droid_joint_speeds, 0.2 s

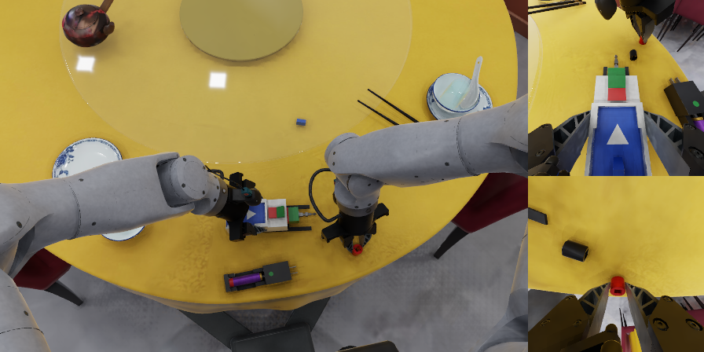R joints 0 -53 -51 -96 158 45 -43, 239 -211 17, -41 -10 -91, 23 -97 0, 21. L joints 8 -63 39 -86 -56 4 -25, 344 -20 28, -9 -58 -81, -99 15 0, 62. Camera 104 19 856, 37 -7 -93, -19 -98 0

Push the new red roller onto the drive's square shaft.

[0.00, -0.01, 0.00, 0.00, 0.02, -0.02, -0.01, 0.91, 0.00, 0.00, 0.00, 0.00, 0.00, 0.00, 0.00, 0.40]
